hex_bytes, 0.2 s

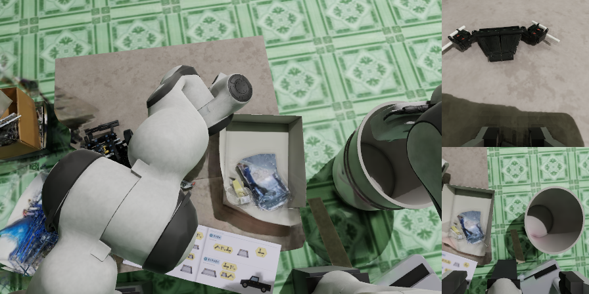R 342 550 193, 1 100 1, 100 -2 9, 78. L -59 962 405, -37 91 16, 41 1 91, 23. Camera 989, 0 96 29, 100 0 0

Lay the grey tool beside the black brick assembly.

8008008008008008000117E97FF83F800800800C07
